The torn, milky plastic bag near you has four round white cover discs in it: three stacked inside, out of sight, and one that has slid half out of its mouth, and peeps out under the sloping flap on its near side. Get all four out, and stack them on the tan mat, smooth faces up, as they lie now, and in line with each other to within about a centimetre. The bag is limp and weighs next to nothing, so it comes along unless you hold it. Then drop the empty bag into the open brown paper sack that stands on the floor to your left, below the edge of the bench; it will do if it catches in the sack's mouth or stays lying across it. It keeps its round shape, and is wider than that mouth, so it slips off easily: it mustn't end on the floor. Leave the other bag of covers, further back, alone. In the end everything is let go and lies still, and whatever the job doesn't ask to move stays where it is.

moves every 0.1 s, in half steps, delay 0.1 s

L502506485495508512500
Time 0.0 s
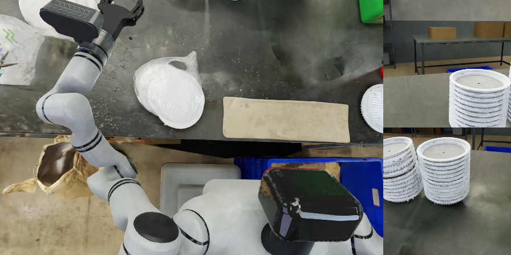C580 R654626321470558575593502536062e661614225 L472625350527527592596498473062e466638240

L503514470487516524500
L499514463484520529493
L497514464486520528493
L497514464486520528492
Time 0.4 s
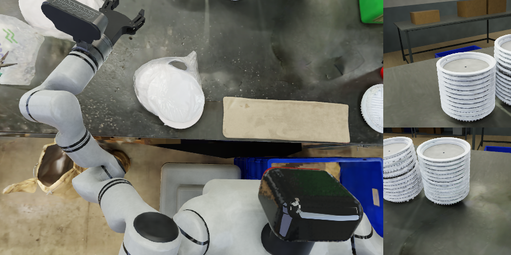C580 R654626321470558575593502536062e661614225 L473629344533541585591512459058e459633240

L499516463484520529495
L497514464486518528493
L500512465486520528495
L502512465486520528493
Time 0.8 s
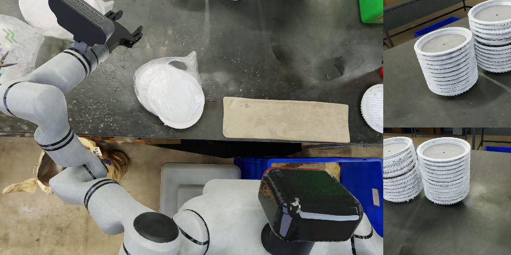C580 R654626321470558575593502536062e661614225 L473632337535555576582522447052e452627241

L500510465486520528495
L499512463486520528493
L500512465486520528495
L500512465486520528493
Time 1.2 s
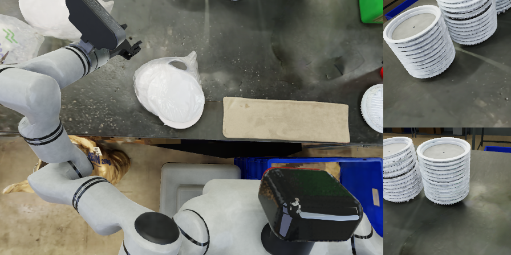C580 R654626321470558575593502536062e661614225 L473636329533569564567531433045e446619244

L500510465486520528495
L500512465486518528493
L500512465486520528495
L502510465486520528493
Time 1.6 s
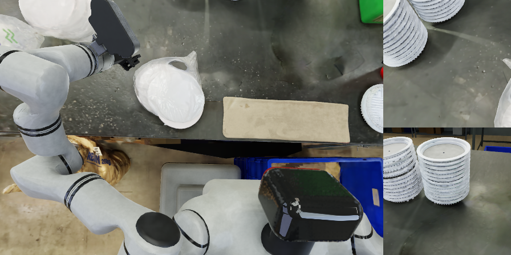C580 R654626321470558575593502536062e661614225 L474639320525583550547535419037e443611248

L500510465486520528495
L500510465486520528493e484450510
L500510465486520528494e483446508
L497506470488518528493
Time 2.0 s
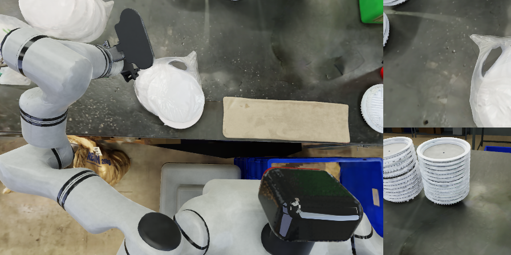C580 R654626321470558575593502536062e661614225 L474643313515591539530533411031e442605251

L500506473489516523495
L501504479492512516500e493462506
L500502484495510514495e489458499
L497498488497508513495
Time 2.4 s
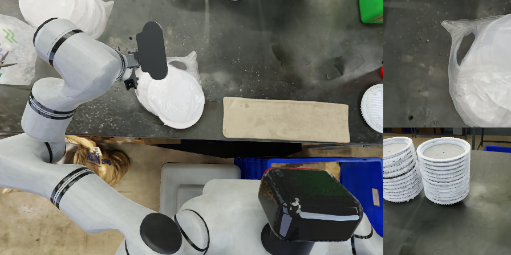C580 R654626321470558575593502536062e661614225 L474645308505595531516529406026e441597253

L500502490497508511500
L501504487494508510500
L500502490496506507500e494468499
L500500492498506507500e491462496
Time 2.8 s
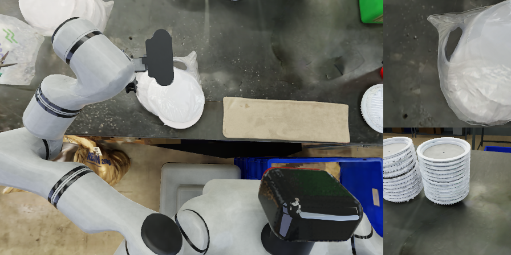C580 R654626321470558575593502536062e661614225 L474646305499596527508527404023e441593254

L496498493498506509500
L501500496498504507500
hold
hold
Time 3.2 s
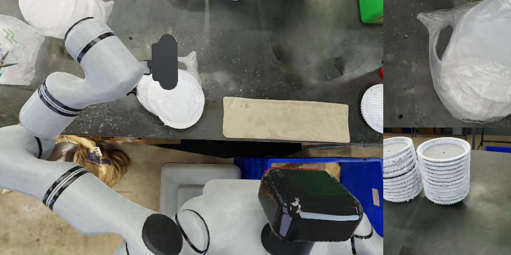C580 R654626321470558575593502536062e661614225 L474646304495597525504526403023e441589255

hold
hold
L512512524
L526526547
L539530558
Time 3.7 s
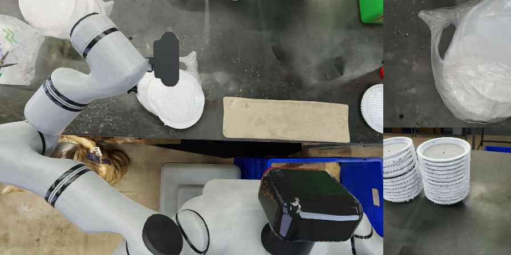C580 R654626321470558575593502536062e661614225 L475648307494597525504525403023e443590257

L527518535
L527518535
L530528548
L541532558
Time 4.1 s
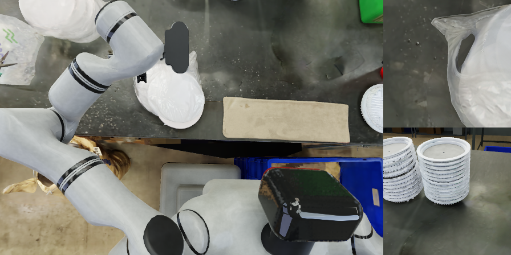C580 R654626321470558575593502536062e661614225 L480653316494597525504525403023e448592263

L528518536
L527520535
L530528548
L538532554
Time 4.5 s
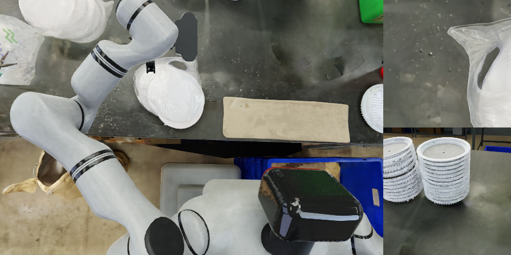C580 R654626321470558575593502536062e661614225 L485658325494597525504525403023e455594268

L532536546
L522538532501504498500
L515530521
L508526515
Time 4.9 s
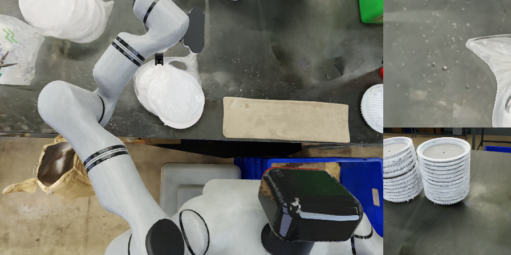C580 R654626321470558575593502536062e661614225 L490666333496597525503526403023e462597272

L504526509
L501524506
L500516502
L501520496
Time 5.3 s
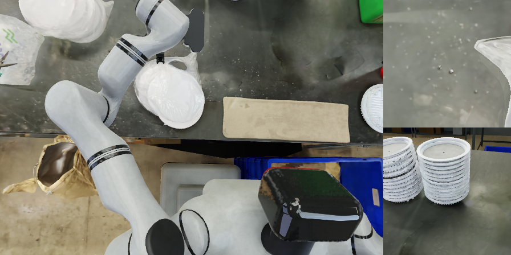C580 R654626321470558575593502536062e661614225 L490668336496596528503528404021e463599272

L501524494
L500528490
L499524488
L502512500
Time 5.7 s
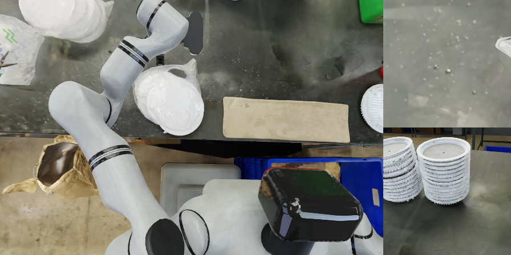C580 R654626321470558575593502536062e661614225 L490672336496597526503526403020e464600272

L503512503
L500508500
L500504500
hold
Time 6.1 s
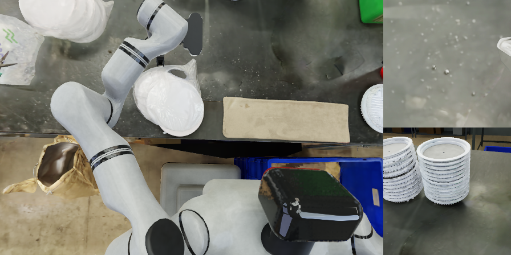C580 R654626321470558575593502536062e661614225 L490674336496597526503526403020e464601272

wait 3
L502474491
L502446481
L499446469
L494466460
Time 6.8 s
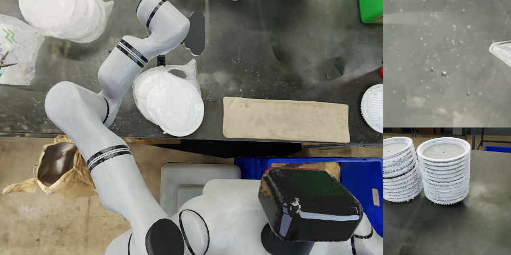C580 R654626321470558575593502536062e661614225 L491668333497597526503526403020e462599271

L493486471
L492504485
L495516487
L494524493
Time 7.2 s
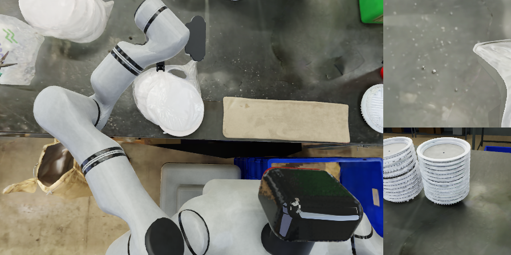C580 R654626321470558575593502536062e661614225 L490666327496597526503526403020e459599269

L498526500
L501522504
L501512504
L501510504
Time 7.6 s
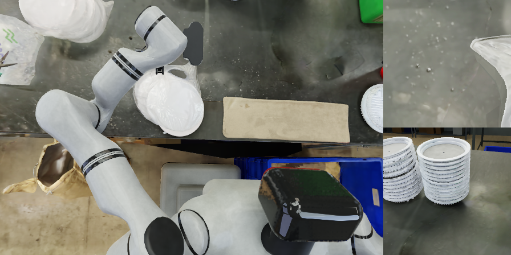C580 R654626321470558575593502536062e661614225 L490670328496597526503526403020e459601268

L499512504
L500514502
L500510502
L500508502
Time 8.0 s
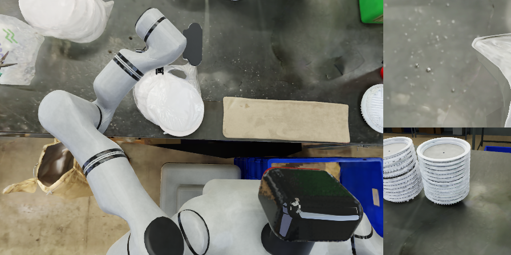C580 R654626321470558575593502536062e661614225 L490672328496597526503526403020e459602268

L500510502
L500508500
hold
hold
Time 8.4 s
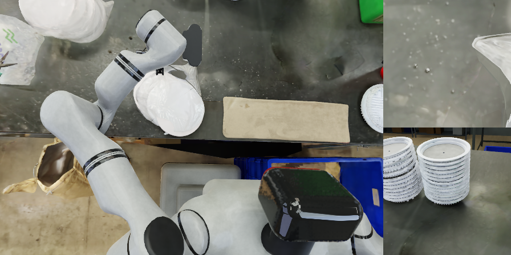C580 R654626321470558575593502536062e661614225 L490674328496597526503526403020e459603268

hold
L500500500500500500480
L500500500500500500480
L500500500500500500490
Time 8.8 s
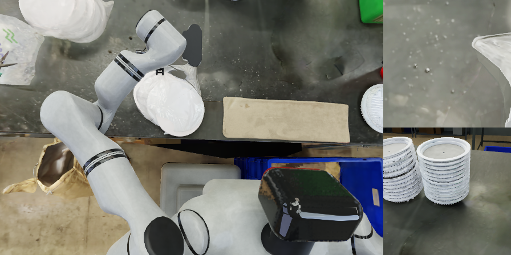C580 R654626321470558575593502536062e661614225 L490674329496597526503526403010e459603268

L500500500500498500491
L500500500500498500491
L500500500498500500491
hold
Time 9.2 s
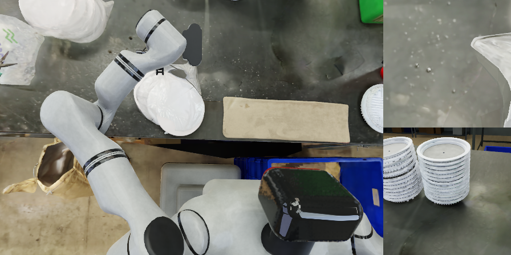C580 R654626321470558575593502536062e661614225 L490674329496597526504526404010e459603268

hold
hold
hold
R471510493496488493500 L489496499496488501492
R444520483491478488500 L479490499490476502492
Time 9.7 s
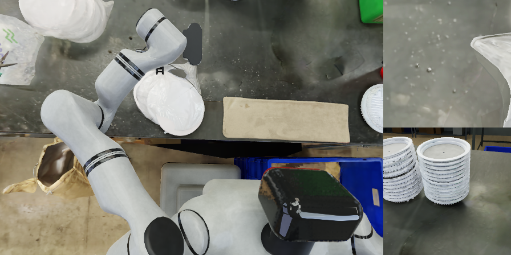C580 R653627320469559575593502537062e661614226 L490673329495597525505525403009e460602269

R456512488494482491500 L483490498492482502492
R458510490493482489500 L487488499494482501494
R444518483490476486500 L481488498494474501500
R456512488493482489500 L488490501496482501500
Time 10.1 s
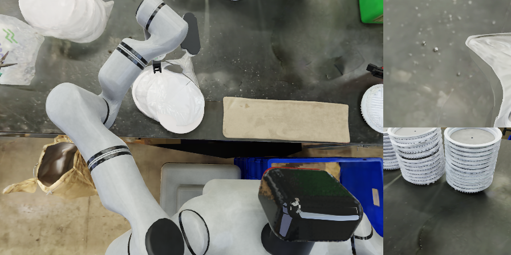C580 R643630317464566566587497550062e661613228 L485672328490598518521519404004e463600271

R458512490493484489500 L490490500498482500500
R444518483492478485500 L483492498498474500500
R458512488495482489500 L487492499500482500500
R458512490494482491500 L488494495502482500499
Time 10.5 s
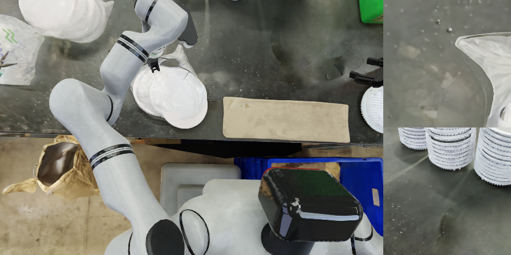C580 R633634314461572557578493562062e661611232 L482671327487598513535517408002e465599272

R445518485490476486500 L481496488502474500499
R458512488493482489500 L479496491500482500499
R458510488496484491500 L478496487500480500499
R444520483490478486500 L476496477502472500499
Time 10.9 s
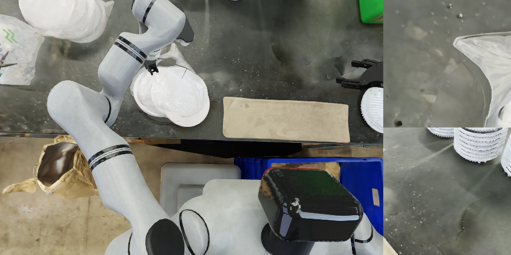C580 R624637312460578548569491572062e660610236 L480671324486598511549517414002e463599272

R456512488493482489500 L479496482500482502499
R458510490496482491500 L477496481500482502500
R444518483490476486500 L475494473502474500500
R456512488493482489500 L479496481502482500500
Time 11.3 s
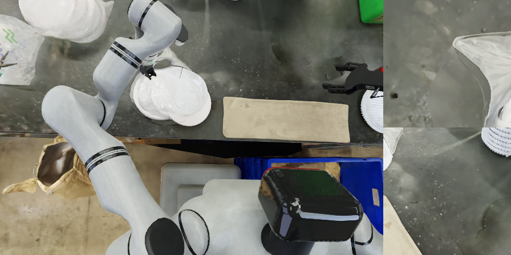C580 R612641308461585535555491583062e657607243 L476671318484598508564517425002e461601270

R456510490496482491500 L487496489500490500500
R444520483491478488500 L490496492500490500500
R454512489494482491500e490480527 L493496496502494500500
R456512490495482489500e489476530 L496496501
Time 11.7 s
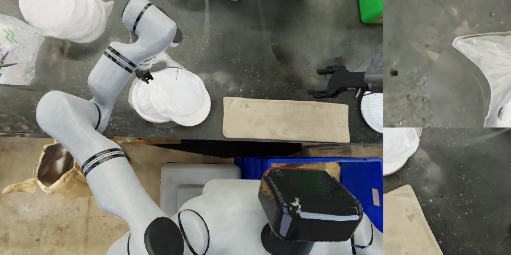C580 R603644305463589526543492590062e653605251 L474671315483598507568517429002e459601268

R447516486492478485500 L497496503
R457510492496482491500 L497496503
R456512490494482491500 L497496503
R446520482490476486500 L497496503
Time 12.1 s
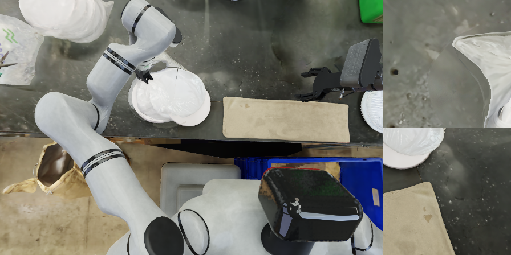C580 R595648303468593517530493595062e648601258 L474671315484598508569517429002e458601268

R454510489494482491500
R456512488494482491500e469478532
R445520485490478486500e454472540
R454508491494484491500
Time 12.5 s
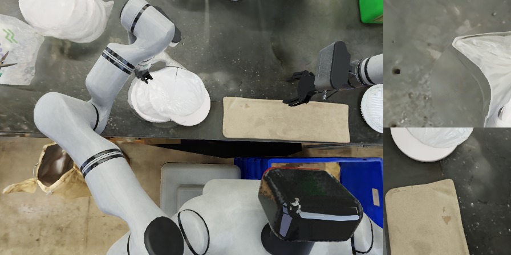C580 R586651300474596508517497598062e642599264 L473671316484598508569517429002e458601268

R451510494497488497500
R444522489496488493500
R444520489497488495500
R441518494498492499500
